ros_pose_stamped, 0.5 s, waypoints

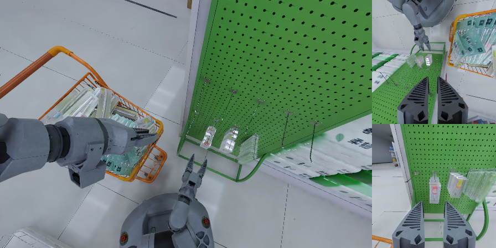R 492 -233 571, 78 -50 -38, -53 -85 2, 69. L 513 -11 991, 30 -51 -81, 58 77 -26, 28. Base. Camera 342 -63 1431, 40 -13 -91, -15 -99 8
right_pose: {position: {x: 0.4918, y: -0.2330, z: 0.5710}, orientation: {x: 0.800, y: -0.224, z: 0.533, w: 0.163}}
right_gripper: {position: 0.0690}
left_pose: {position: {x: 0.5134, y: -0.0110, z: 0.9909}, orientation: {x: 0.266, y: 0.913, z: -0.211, w: 0.227}}
left_gripper: {position: 0.0277}
base: {forward: 0.0000, left: 0.0000, turn_left: 0.000}

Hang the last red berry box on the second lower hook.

right_pose: {position: {x: 0.4903, y: -0.2333, z: 0.5706}, orientation: {x: 0.800, y: -0.224, z: 0.533, w: 0.163}}
right_gripper: {position: 0.0697}
left_pose: {position: {x: 0.5129, y: -0.0120, z: 0.9912}, orientation: {x: 0.263, y: 0.915, z: -0.209, w: 0.222}}
left_gripper: {position: 0.0302}
